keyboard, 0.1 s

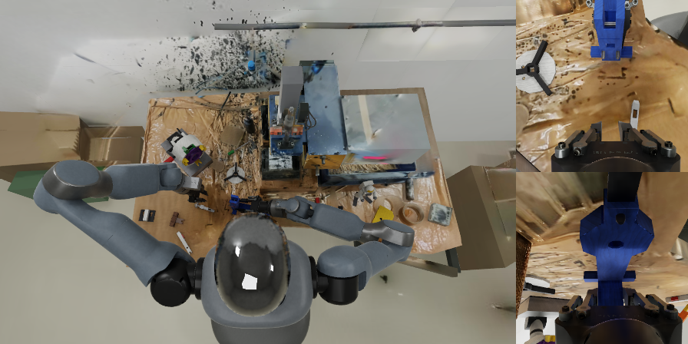R -108 1253 325, -85 49 19, -22 0 -98, 34. L -244 1232 351, 28 96 0, -16 5 -98, 24. Camera 1283, -1 93 36, 100 1 0

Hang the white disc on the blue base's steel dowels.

R> x16 L> d4 r1 w4 q1 l1
